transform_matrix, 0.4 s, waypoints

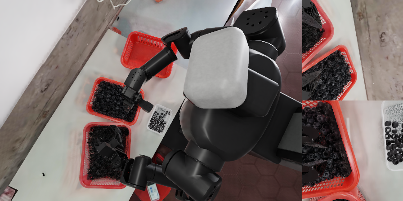R 333 150 89, 3 27 -96, 2 96 27, 27. L 377 331 220, 78 -23 -58, -29 -96 -1, 92. Camera 172 149 1123, 6 -10 -99, -87 -49 0
right matrix: -0.999 0.016 0.031 0.333 0.024 0.962 0.271 0.150 -0.026 0.272 -0.962 0.089; gripper: 0.027
left matrix: 0.549 -0.289 0.784 0.377 -0.176 -0.957 -0.230 0.331 0.817 -0.011 -0.576 0.220; gripper: 0.092

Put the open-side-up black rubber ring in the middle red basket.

right matrix: -0.999 0.017 0.034 0.332 0.025 0.960 0.278 0.133 -0.028 0.279 -0.960 0.154; gripper: 0.055
